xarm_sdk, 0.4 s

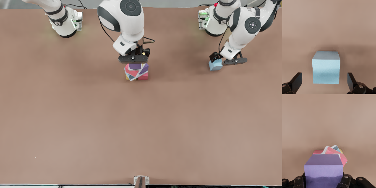R 401 -20 260, -1 0 -100, 0 -100 0, 54. L 300 483 81, -9 0 -100, 12 -99 -1, 86. Camera 856 27 1053, -33 -2 -94, 0 100 -2
right.set_servo_cartesian([401.4, -20.4, 259.7, 180.0, 0.3, 0.1])
right.set_gripper_position(535)
left.set_servo_cartesian([299.6, 483.5, 81.0, -179.6, 5.0, 7.0])
left.set_gripper_position(850)

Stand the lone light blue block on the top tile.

right.set_servo_cartesian([399.1, -22.1, 240.2, 180.0, 0.3, 0.1])
right.set_gripper_position(130)
left.set_servo_cartesian([302.7, 482.3, 52.0, -179.7, 4.8, 6.7])
